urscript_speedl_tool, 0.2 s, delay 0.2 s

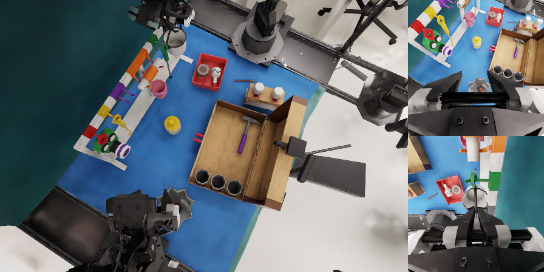R -100 636 525, 0 100 1, -88 0 47, 4. L -128 609 12, 0 71 71, 100 -1 2, 59. Camera 891, 0 97 25, 100 0 0

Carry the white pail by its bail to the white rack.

speedl(in_tool([0.000, 0.000, -0.001, -0.01, 0.01, 0.00]), a=5) # right
rq_move(186) # right
speedl(in_tool([0.000, 0.000, 0.000, 0.00, 0.00, 0.00]), a=5) # left
rq_move(31) # left
